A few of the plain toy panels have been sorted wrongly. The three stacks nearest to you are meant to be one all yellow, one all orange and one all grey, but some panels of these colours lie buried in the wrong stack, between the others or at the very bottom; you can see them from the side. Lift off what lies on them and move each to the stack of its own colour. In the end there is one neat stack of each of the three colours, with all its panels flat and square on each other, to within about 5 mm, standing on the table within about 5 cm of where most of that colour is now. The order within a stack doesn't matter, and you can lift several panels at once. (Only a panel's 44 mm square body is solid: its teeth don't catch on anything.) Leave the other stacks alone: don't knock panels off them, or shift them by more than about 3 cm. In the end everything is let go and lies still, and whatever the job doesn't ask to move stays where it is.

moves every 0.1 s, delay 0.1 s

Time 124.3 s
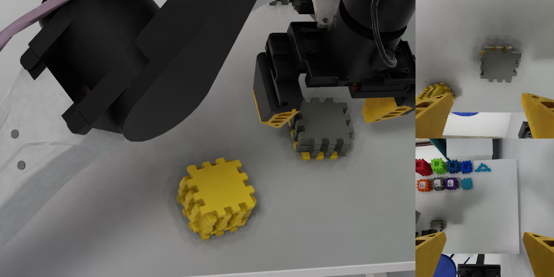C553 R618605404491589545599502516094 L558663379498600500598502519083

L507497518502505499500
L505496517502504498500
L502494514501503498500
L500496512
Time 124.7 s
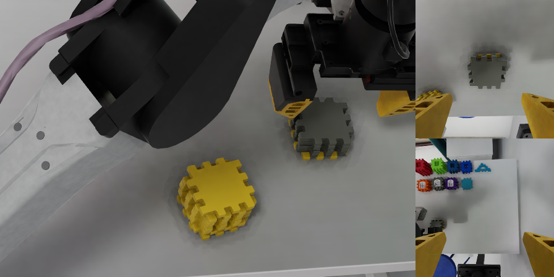C553 R618605404491589545599502516094 L561664382498600500599501515083

L498500510
L498502509
L497503508
L496505507
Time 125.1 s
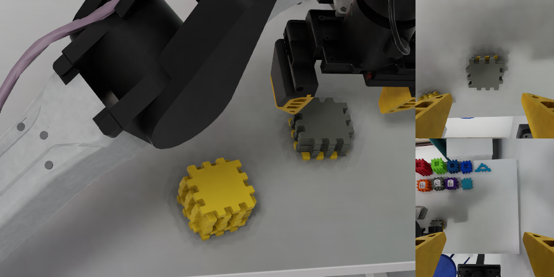C553 R618605404491589545599502516094 L561664383499600501599501515083

L495505507
L494503506
L495500506
L495500506
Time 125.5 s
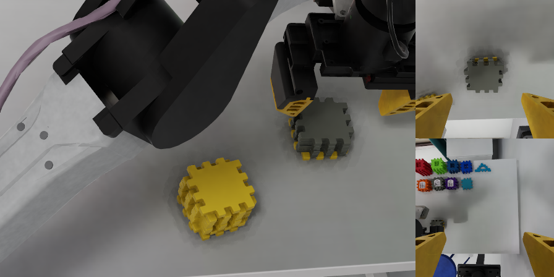C553 R618605404491589545599502516094 L561665383499600501599501514083

L495500506
L496500506
L497500504
hold
